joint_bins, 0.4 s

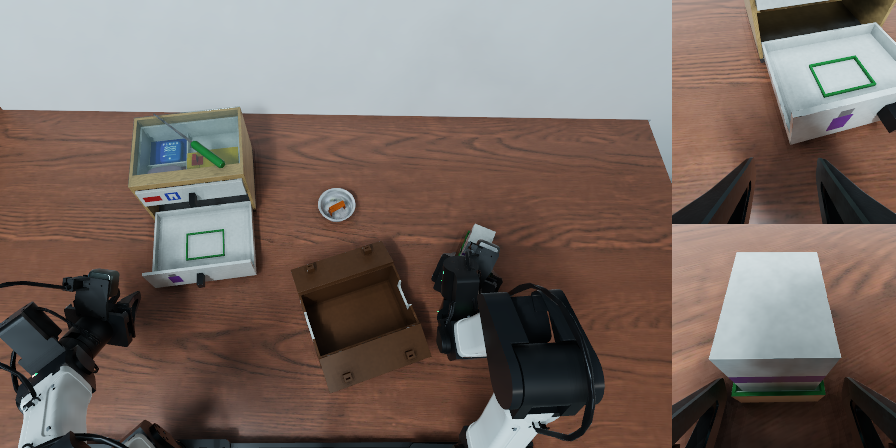R joints 5 107 23 47 25 17, 367 -298 22, 75 -38 -54, -44 -90 1, 75. L joints 43 68 23 -5 40 36, 265 357 102, 80 -11 -59, -13 -99 1, 39. Camera 18 -35 879, 46 1 -89, 2 -100 -1

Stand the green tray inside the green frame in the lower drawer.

128 137 131 134 128 128 213 128 128 128 128 128 128 112
